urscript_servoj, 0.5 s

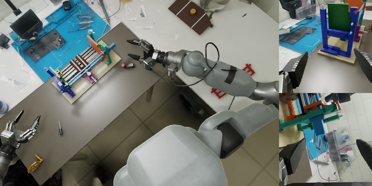R joints -79 22 33 125 -8 0 -11, 504 -173 178, 82 55 -18, 32 -17 93, 80. L joints 75 19 -6 -98 -94 -28 45, 476 327 165, 60 -74 -31, -77 -63 2, 70. Camera 98 34 1074, 22 -14 -96, -55 -84 0
servoj([-1.3769, 0.3924, 0.5719, 2.1795, -0.1429, 0.0062, -0.1921]) # right
rq_move(52) # right
servoj([1.3121, 0.3353, -0.0980, -1.7063, -1.6448, -0.4959, 0.7877]) # left
rq_move(76) # left

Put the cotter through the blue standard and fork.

servoj([-1.0312, 0.2240, 0.3998, 1.8577, 0.7525, 0.0800, -0.6322]) # right
rq_move(51) # right
servoj([1.1252, 0.5780, 0.4336, -2.2894, -1.4333, -0.6112, -0.0219]) # left
rq_move(77) # left
